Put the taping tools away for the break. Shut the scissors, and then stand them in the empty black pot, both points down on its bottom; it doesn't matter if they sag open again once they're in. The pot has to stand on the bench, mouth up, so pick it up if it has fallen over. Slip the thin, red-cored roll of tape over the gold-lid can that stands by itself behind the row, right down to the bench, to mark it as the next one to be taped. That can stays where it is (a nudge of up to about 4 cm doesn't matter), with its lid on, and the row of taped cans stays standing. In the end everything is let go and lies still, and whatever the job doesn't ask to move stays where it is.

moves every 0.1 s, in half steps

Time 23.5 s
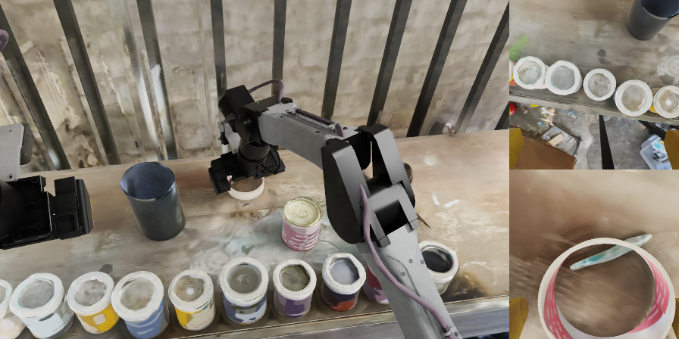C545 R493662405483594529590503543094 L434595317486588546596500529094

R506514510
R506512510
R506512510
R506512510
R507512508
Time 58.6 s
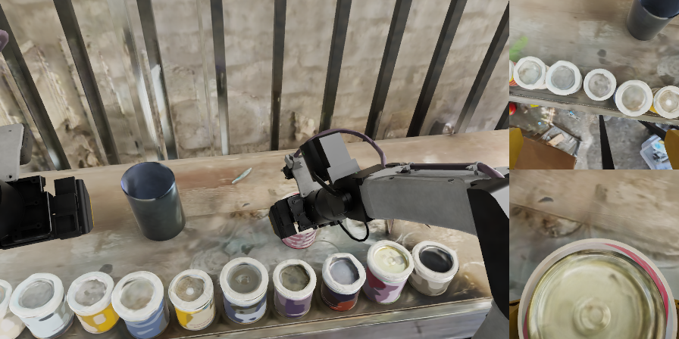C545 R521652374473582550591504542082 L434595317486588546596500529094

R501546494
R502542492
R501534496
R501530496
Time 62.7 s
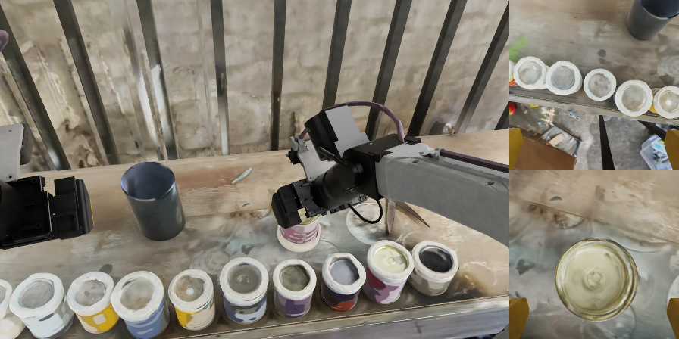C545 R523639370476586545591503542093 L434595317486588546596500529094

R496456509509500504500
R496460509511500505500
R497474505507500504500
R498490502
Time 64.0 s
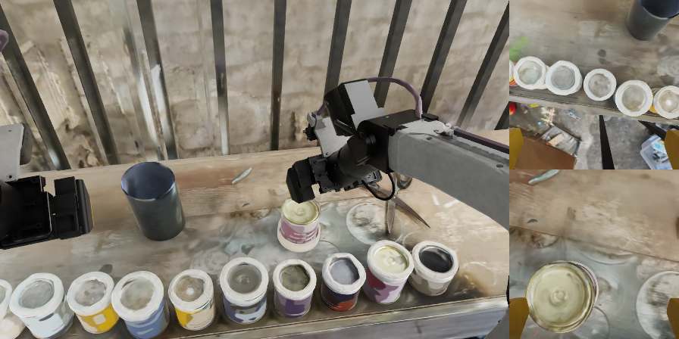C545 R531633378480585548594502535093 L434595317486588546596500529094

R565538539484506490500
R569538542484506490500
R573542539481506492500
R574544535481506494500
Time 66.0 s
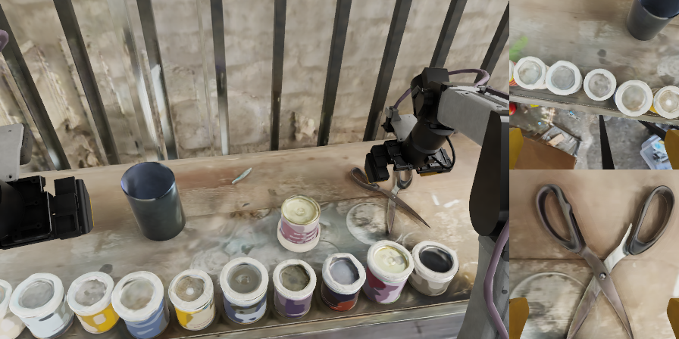C545 R573648396495595529599501515093 L434595317486588546596500529094

R508544500491498502500
R508538500493498503500
R509534498493498503500
R507532495493498503500
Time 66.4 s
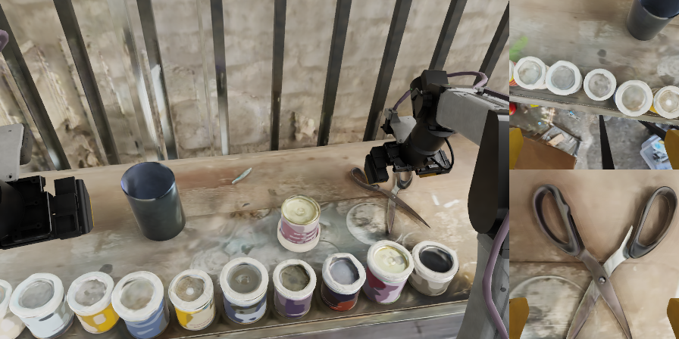C545 R574649397494595529599501516093 L434595317486588546596500529094

R507532495491498502500
R506532493491498502500
R505532495491498502500
R506526493494500501500
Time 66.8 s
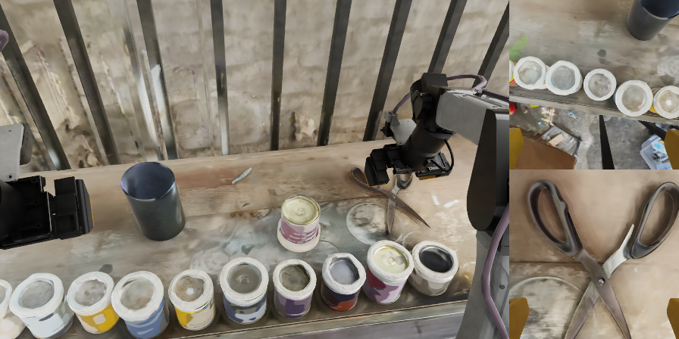C545 R574651397494596528599502516093 L434595317486588546596500529094

R503516495
R501508496
R499508494
R499508494
R499508494
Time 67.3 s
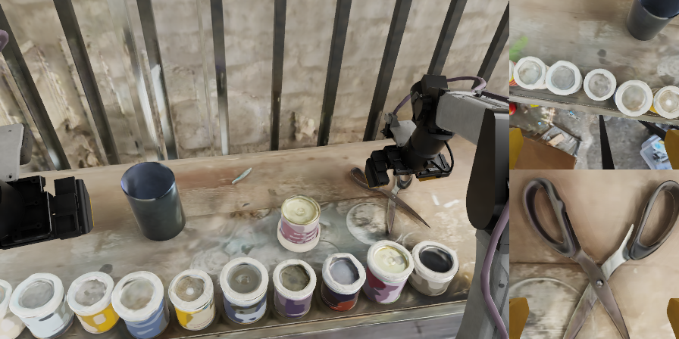C545 R574652397494596527599502516093 L434595317486588546596500529094

R499508494
R499506494
R501504496
hold
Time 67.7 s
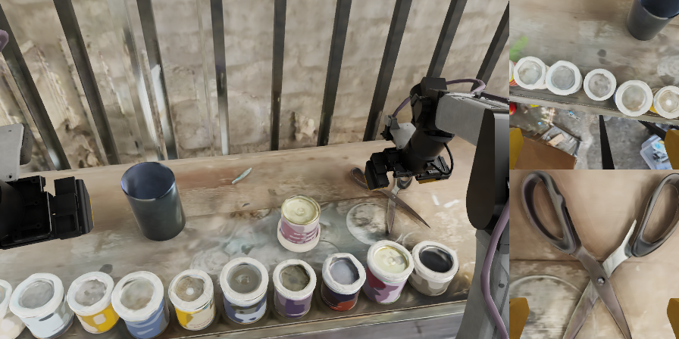C545 R574653396494596526599502516093 L434595317486588546596500529094

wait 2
R499504504
R499510506
R497526512500504500500
R497538516498506500500
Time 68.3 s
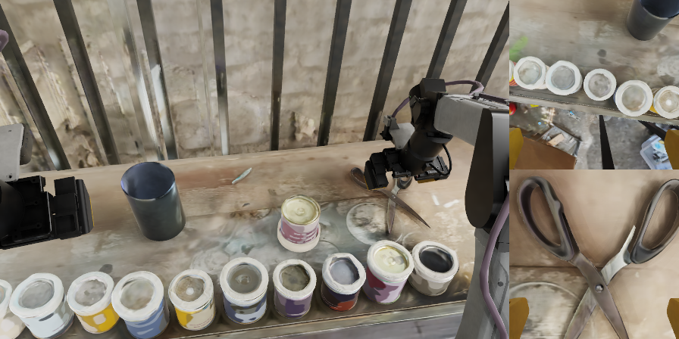C545 R574655398494596527599502516093 L434595317486588546596500529094

R496532507496506501500
R497532505496506499500
R496524509
R496526509
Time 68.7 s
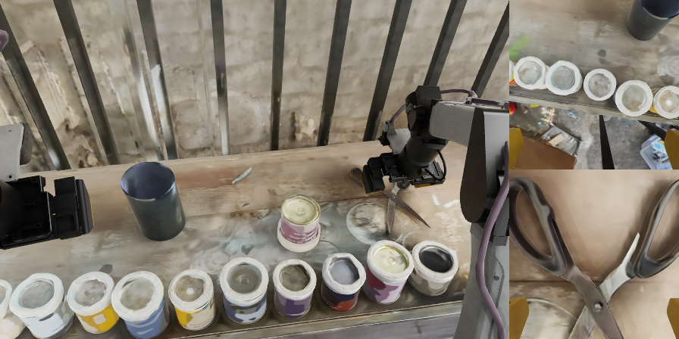C545 R575660399494596527599502514093 L434595317486588546596500529094

R497526503
R497524503
R497520503
R497520503
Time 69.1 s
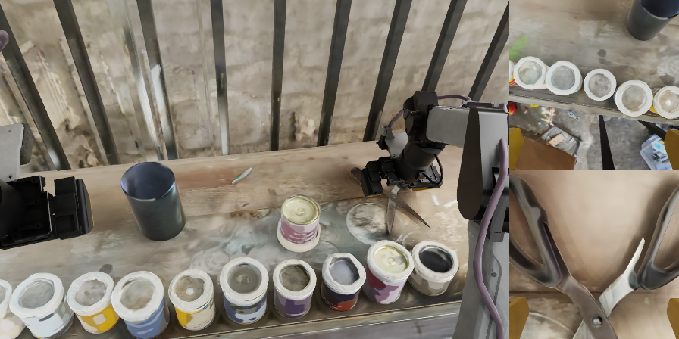C545 R575663400494596527599503514093 L434595317486588546596500529094

R497518503
R498516502
R495512503
R496508501
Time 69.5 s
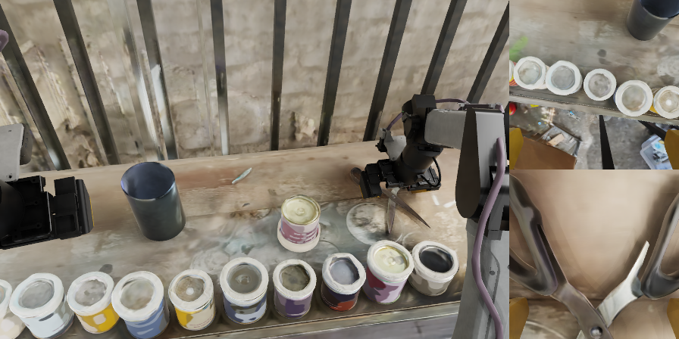C545 R575665400494596526599503514093 L434595317486588546596500529094

R496506501
R496504501
R496504501
R496504501
R496504501
R496502501
R496500501
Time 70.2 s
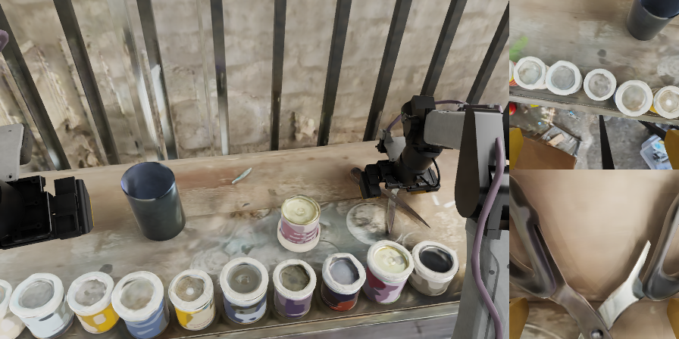C545 R575666400494596526599503513093 L434595317486588546596500529094

hold
hold
hold
hold
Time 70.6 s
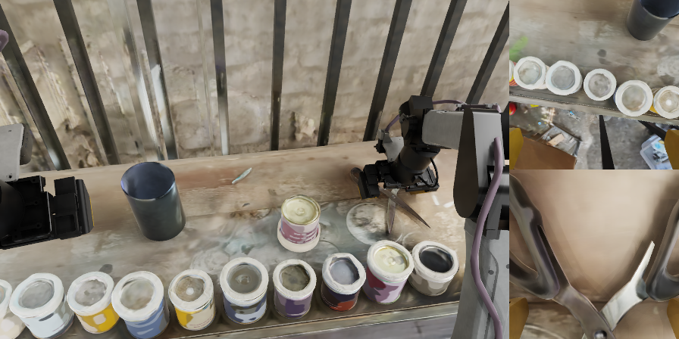C545 R574666400494596526599502513093 L434595317486588546596500529094

hold
R500498500500500500460
R500500500500500500460
R500498502500500500460
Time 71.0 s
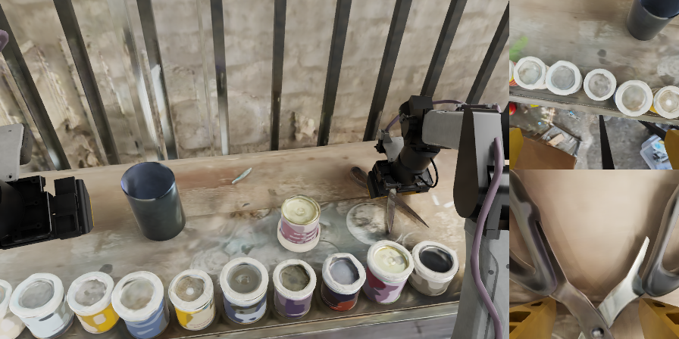C545 R574666400495596526599502512049 L434595317486588546596500529094

R500498502500500502460
R500498502500500502469
R500498502500500502488
hold
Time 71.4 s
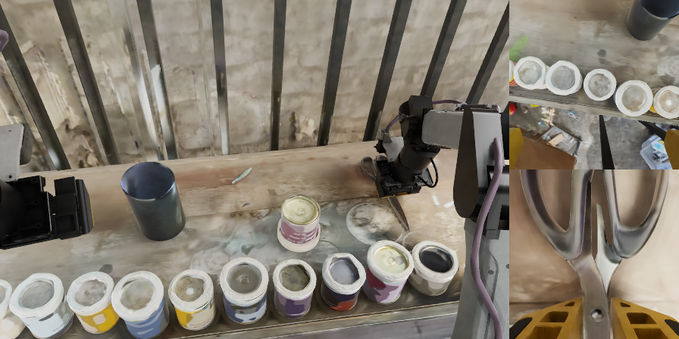C545 R574666400495596526599502512017 L434595317486588546596500529094

hold
hold
R502498502500500500506
hold
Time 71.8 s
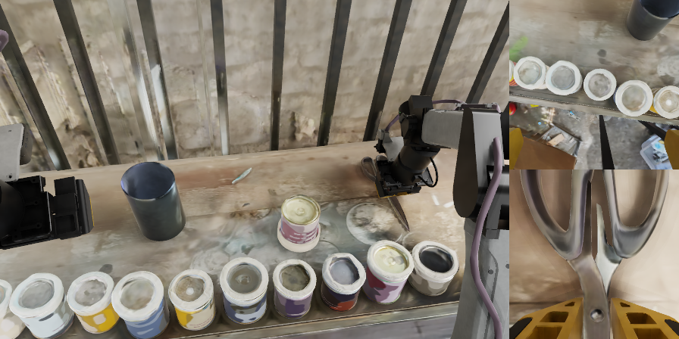C545 R574666400495597525599502512017 L434595317486588546596500529094

hold
hold
R502498502502500500540
R502500500502500500540
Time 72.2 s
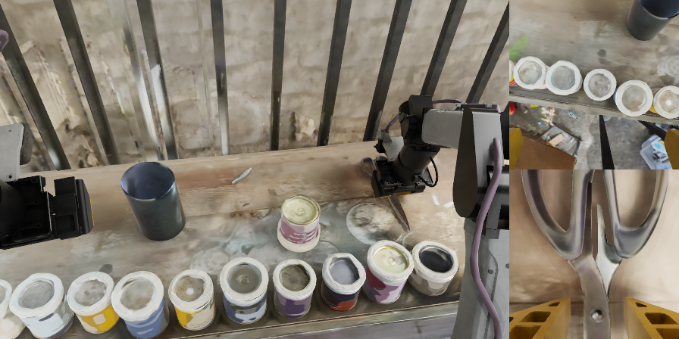C545 R574666401494597525599502512045 L434595317486588546596500529094

R502500500502500500525
R502500500500500500505
hold
hold
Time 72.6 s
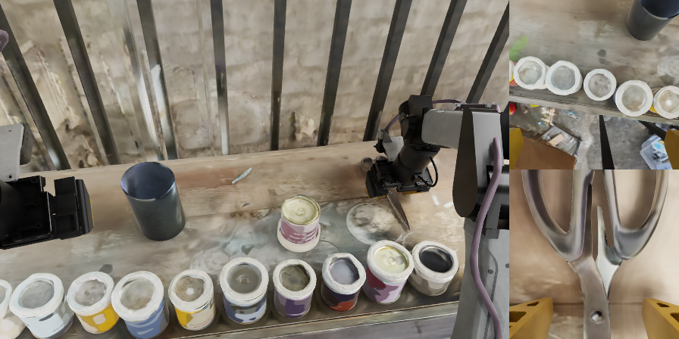C545 R574666401494597525599502512059 L434595317486588546596500529094

hold
hold
R499484516506498499535
R499470533513496499535
R495464550515496499517
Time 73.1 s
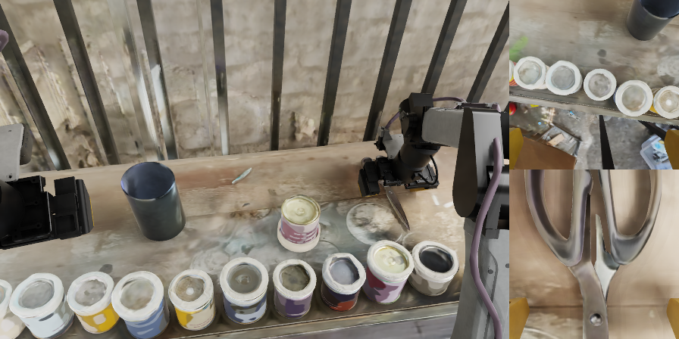C545 R574664403495596528599502513093 L434595317486588546596500529094

R493464560514494501500
R488476565510494502500
R480486563504494501500
R479492547
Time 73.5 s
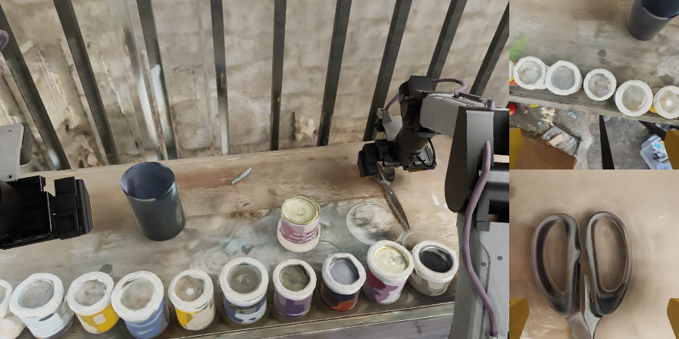C545 R575661414495594533599501513093 L434595317486588546596500529094

R476496542
R479496538
R481496539
R482506525
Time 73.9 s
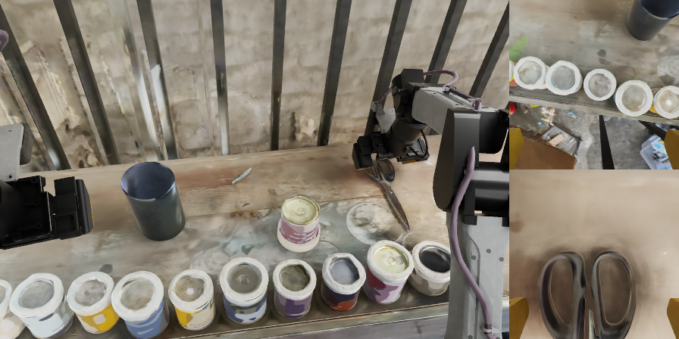C545 R573661420494594533599501515093 L434595317486588546596500529094

R484512515498498502500
R486514507
R486512507
R487510501498500502500
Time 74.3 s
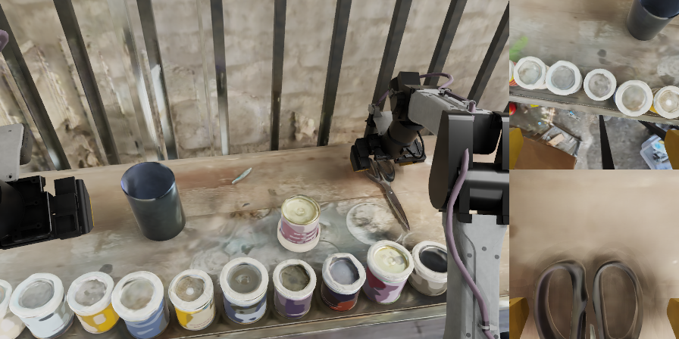C545 R573664420494595531599501515093 L434595317486588546596500529094

R486510499
R486510499498500502500
R486510499
R488510497
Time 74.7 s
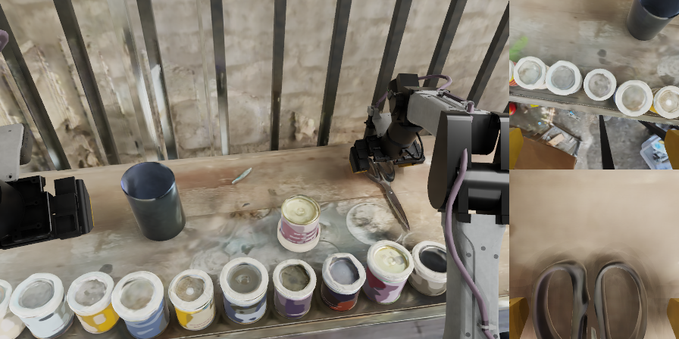C545 R572665420494595531599501515093 L434595317486588546596500529094

R488506499
R488504499
R488504499
R488504499
R490502500
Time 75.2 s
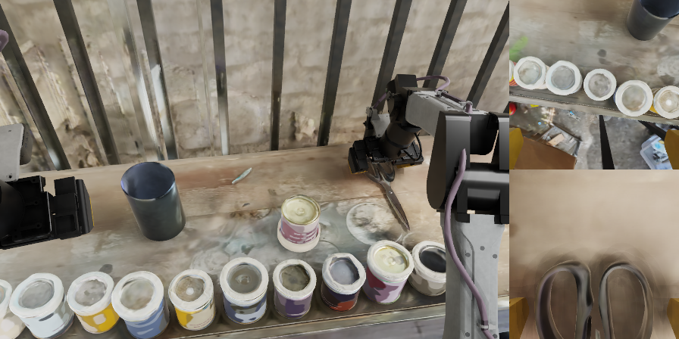C545 R571665420494595530599502515093 L434595317486588546596500529094

R494502499
hold
hold
hold
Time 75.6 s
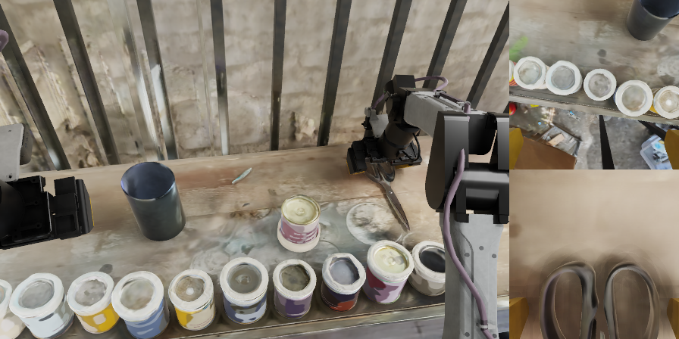C545 R571666420494595530599502515093 L434595317486588546596500529094

R500500500500500500460
R500500500500500500460
R500500500500500500460
R500500500500500500460
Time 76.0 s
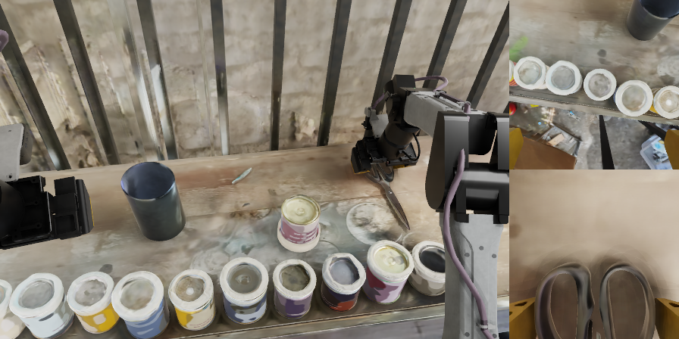C545 R571666420494595530599502515073 L434595317486588546596500529094

R500500500500500500460
R500500500500500500460
R498492498
R498482498
R495458495
R489434494
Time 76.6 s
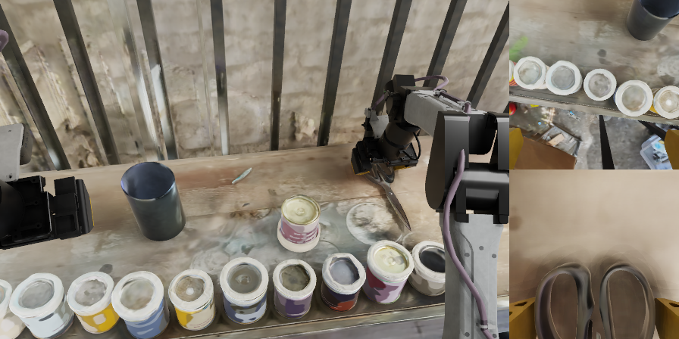C545 R571665418494596527599503515073 L434595317486588546596500529094

R470404495510496500490
R452376502520494500490
R428348501529494498490
R446358502529496498490
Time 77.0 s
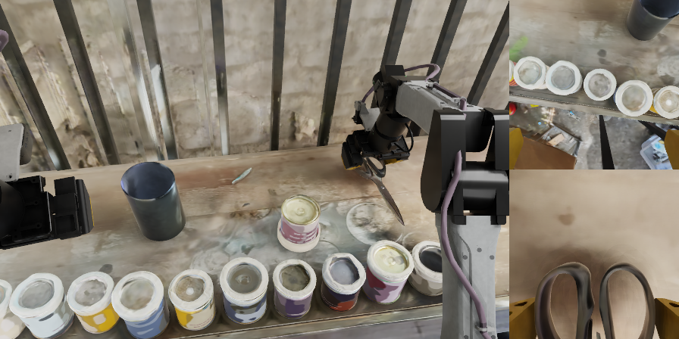C545 R562656417492595529598503519073 L434595317486588546596500529094

R440360493529496498490
R431380487527496500490
R418384484529496498490
R410388488531496499490
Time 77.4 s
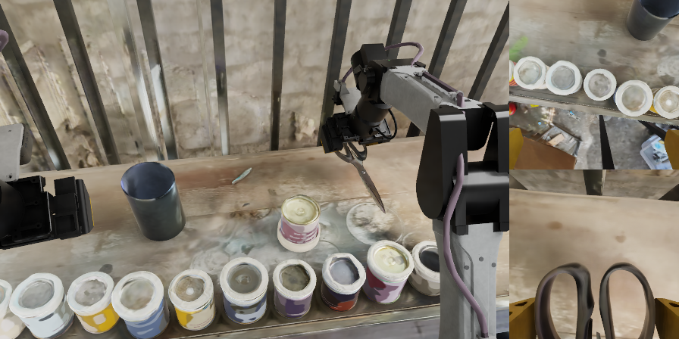C545 R548643416489592538597501524073 L434595317486588546596500529094

R418394492529496500490
R433404496527500500490
R468424497523504499490
R465422500525504499490
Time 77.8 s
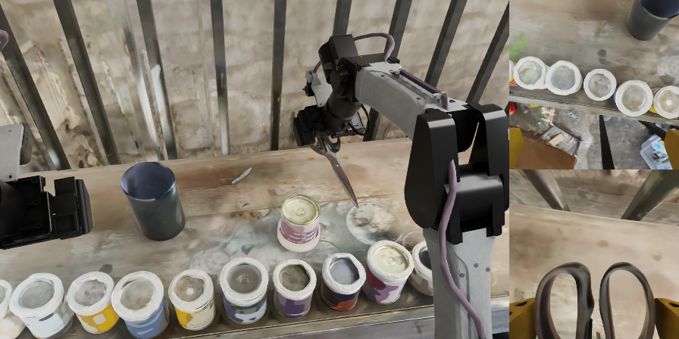C545 R534637416487589545596500528073 L434595317486588546596500529094

R455416500527502500490
R438410501528500502490
R453418498526500502490
R454414502528500504490
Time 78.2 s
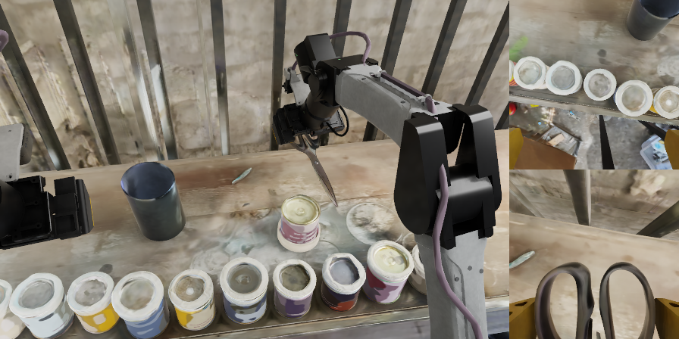C545 R523634416484585550595499531073 L434595317486588546596500529094

R454408506530502505490
R442404504530502505490
R454410502528502504490
R451402508529502506490
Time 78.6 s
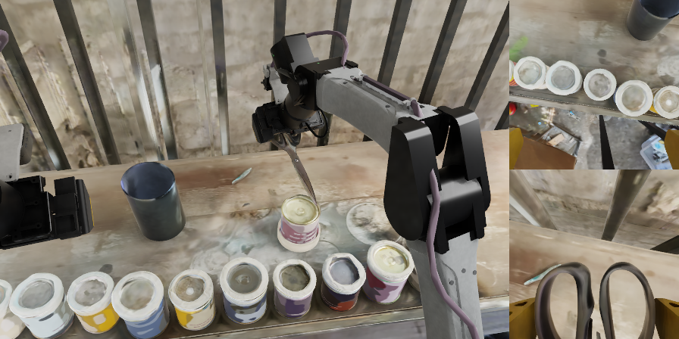C545 R513631415482582555594498534073 L434595317486588546596500529094

R450398512531504509490
R438392513535504510490
R453408510529504508490
R452416504527502508490
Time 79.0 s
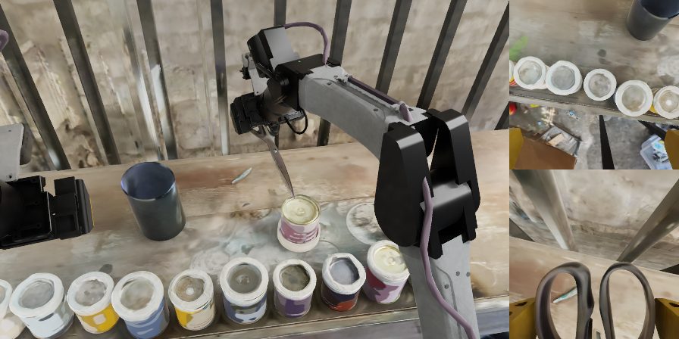C545 R502624415478575562593499536073 L434595317486588546596500529094

R452418506527504508490
R441412507530504511490
R456422507525504510490
R454430502523504509490
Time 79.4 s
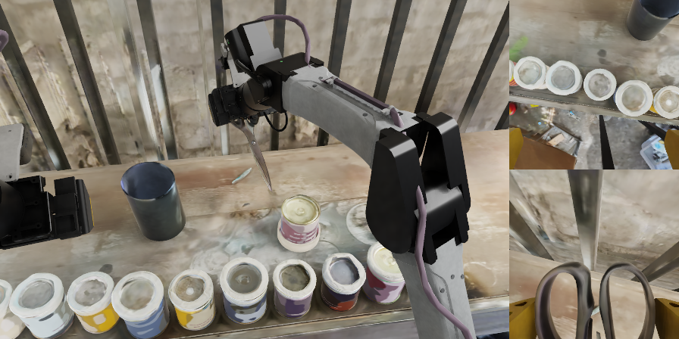C545 R491616415473568568593499538073 L434595317486588546596500529094

R454432504523506509490
R442426504526504510490
R456438503523504509490
R444428496524504511490
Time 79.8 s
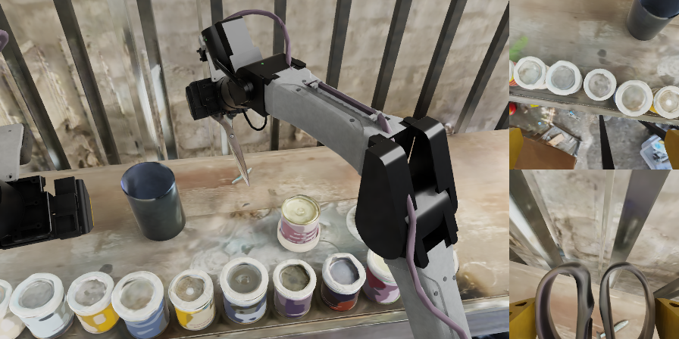C545 R481610413468560573592500539073 L434595317486588546596500529094

R432414493530504515490
R411398484537504518490
R402392470537502518490
R415406469533504516490
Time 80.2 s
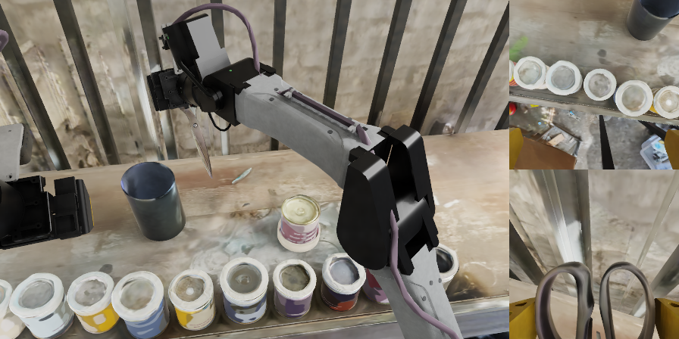C545 R464598409460545580590502543073 L434595317486588546596500529094

R433420477530506515490
R448432484528510512490
R477448495521510509490
R479454493519510506490
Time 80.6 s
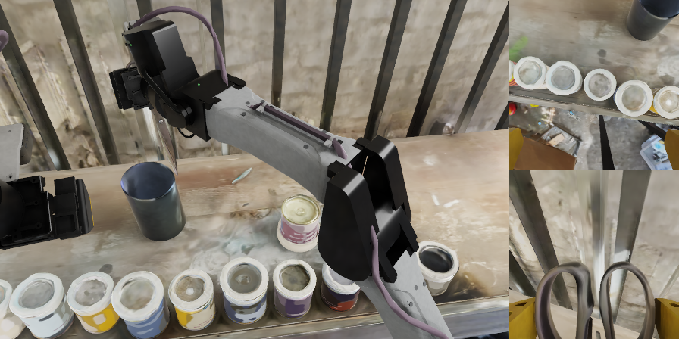C545 R453593404457534584589503545073 L434595317486588546596500529094

R477454491519510506490
R474452490521508507490
R474456486517506506490
R482458488516506503490
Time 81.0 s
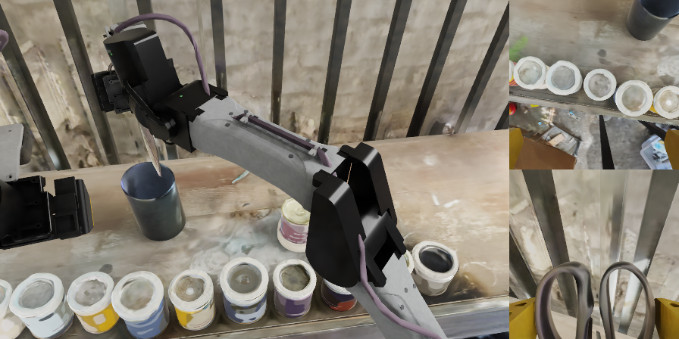C545 R446591401456528586589503545073 L434595317486588546596500529094

R493458496516508503490
R498458500516508503490
R498460498514508503490
R497462497514508503490
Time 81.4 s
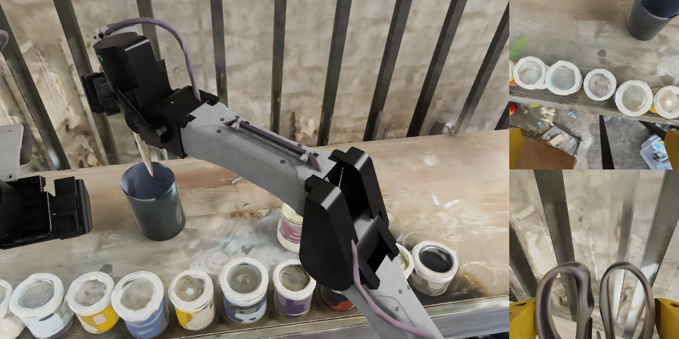C545 R443590400457524587590503544073 L434595317486588546596500529094

R495462495513506505490
R495464495512506503490
R500466498510506502490
R506466501510506502490
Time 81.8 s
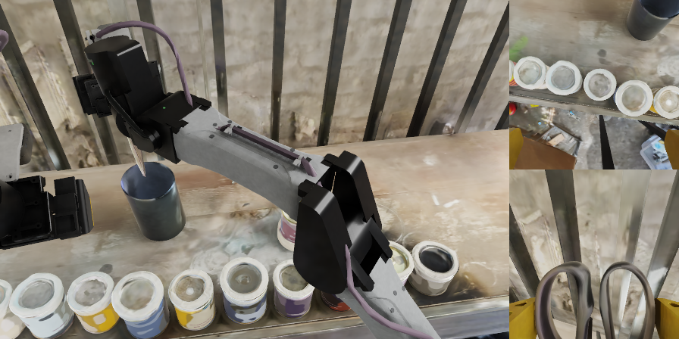C545 R440590399456522587590503544073 L434595317486588546596500529094

R512468503508506502490
R512466503508506502490
R512466503508506502490
R512468503508506502490
R510470502508506502490
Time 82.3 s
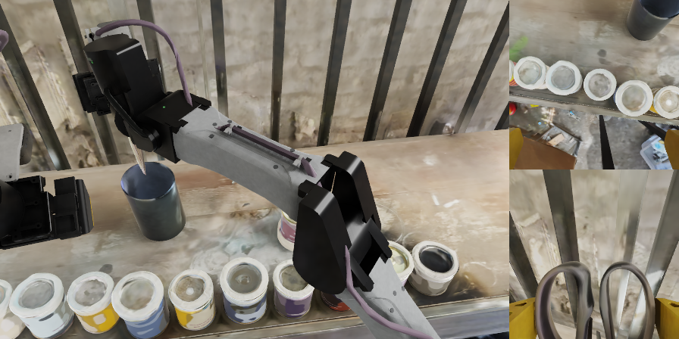C545 R441588399458521588590502543073 L434595317486588546596500529094

R508478502506504501490
R506482499
R502490498
R502490498
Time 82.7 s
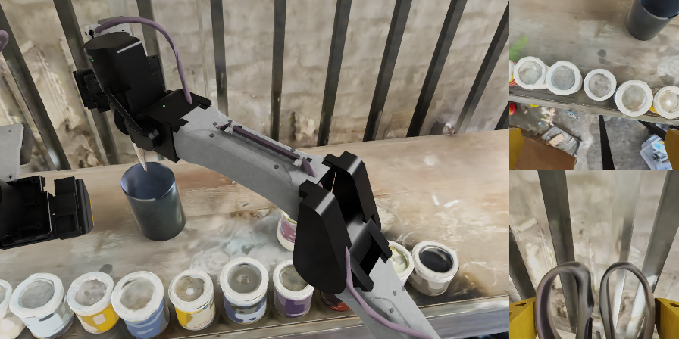C545 R442587400459519589591501541073 L434595317486588546596500529094

R500492498
R500492498
R501492496
R500492498
R500494498
R500494498
R500494498
R500494498
R500494498
R502494498
R502494498
R502494498
R502494498
R502494498
R503520497498500498490
R505544495495500495490
R509570488493500492490
R512582482495500495490
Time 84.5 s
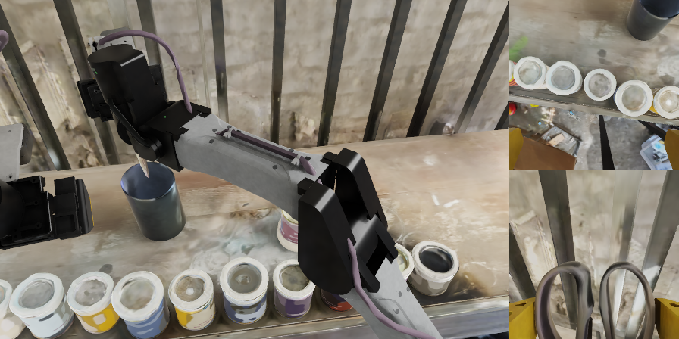C545 R442593399459519589591501542073 L434595317486588546596500529094

R513586476
R516586475
R518584473
R520584474
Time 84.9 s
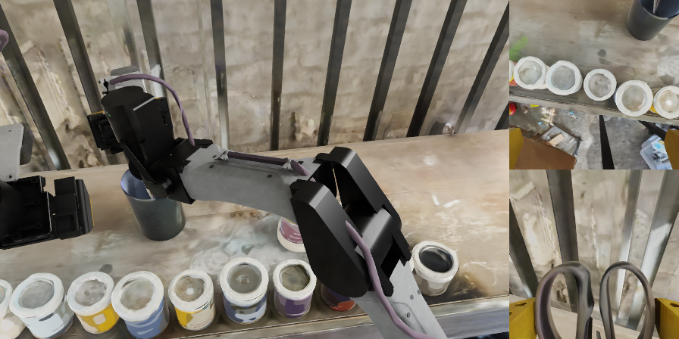C545 R443606395458519589590501543073 L434595317486588546596500529094

R520584476
R520582476
R518560482
R518554483
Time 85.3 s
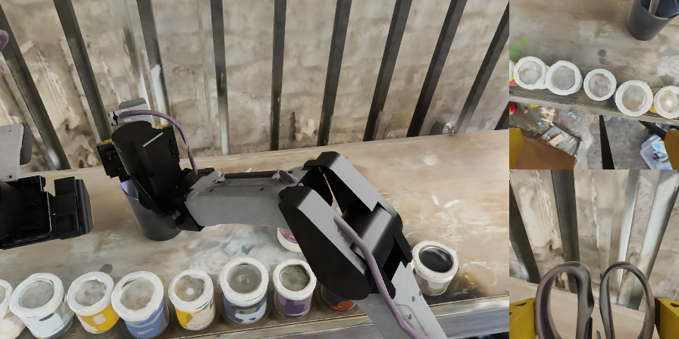C545 R445617392458520588590500543073 L434595317486588546596500529094

R518546485
R517542487
R515544487
R513540488
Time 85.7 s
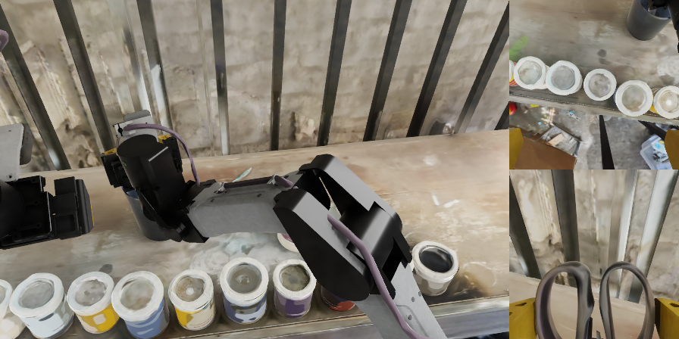C545 R446621390458519589590501543073 L434595317486588546596500529094

R512534490
R512534492
R511532494
R511530496
